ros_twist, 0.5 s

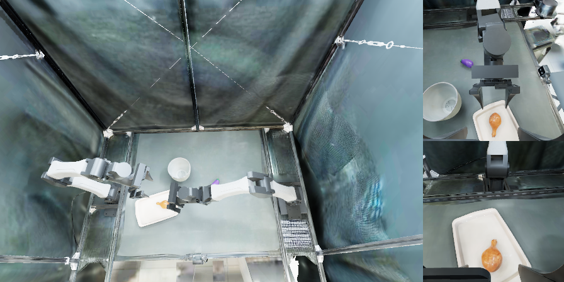R -34 154 99, 5 89 -45, 100 -5 0, 73. L -23 225 281, -7 -75 -66, -100 9 1, 74. Camera -318 -75 1269, 48 2 -88, 2 -100 -1

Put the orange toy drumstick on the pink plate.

finished: true
